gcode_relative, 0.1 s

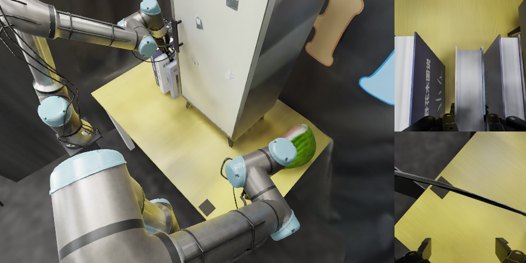R 379 -339 215, -11 13 -99, 77 64 0, 88. L 600 391 240, 19 -1 -98, -1 -100 0, 34. Camera 63 -415 1064, 35 38 -86, 73 -68 0

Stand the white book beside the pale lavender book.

T1 G91 G1 X0.0 Y0.0 Z0.0 A0.0 B0.0 C0.0 S87.3
T2 G91 G1 X2.4 Y-0.1 Z-2.5 A0.0 B0.0 C0.0 S0.2
